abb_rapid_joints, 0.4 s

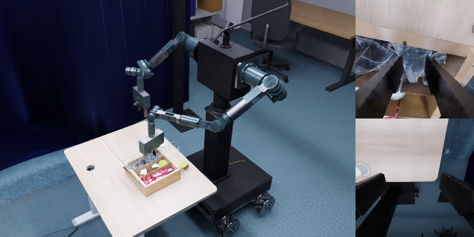R joints -51 64 58 -104 47 121 42, 424 -276 158, 0 0 -100, -1 -100 0, 79. L joints -136 -107 148 -51 -32 88 22, 542 44 67, 0 -6 -100, -97 -23 2, 31. Camera 1211 1300 1300, -46 -68 -56, -83 56 0
T_ROB_R: MoveAbsJ [-50.7,64.3,57.5,-103.9,46.5,120.5,42.3], vmax, fine, tool0;
T_ROB_R: g_MoveTo 79.5;
T_ROB_L: MoveAbsJ [-136.3,-107.4,148.1,-50.8,-32.4,88.0,22.4], vmax, fine, tool0;
T_ROB_L: g_MoveTo 31.0;

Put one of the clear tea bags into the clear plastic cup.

T_ROB_R: g_MoveTo 80.0;
T_ROB_L: MoveAbsJ [-137.3,-107.0,147.7,-53.8,-33.2,90.8,21.1], vmax, fine, tool0;
T_ROB_L: g_MoveTo 28.8;
